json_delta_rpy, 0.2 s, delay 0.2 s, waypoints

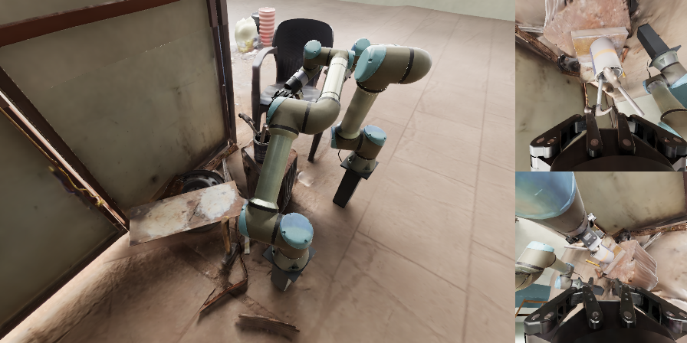R 325 -332 291, 13 86 -50, 43 -50 -75, 48. L 455 -93 315, 17 88 -45, -93 30 22, 36. Camera -130 691 919, 44 -50 -75, -75 -66 0

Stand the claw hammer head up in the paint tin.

{"done": true}
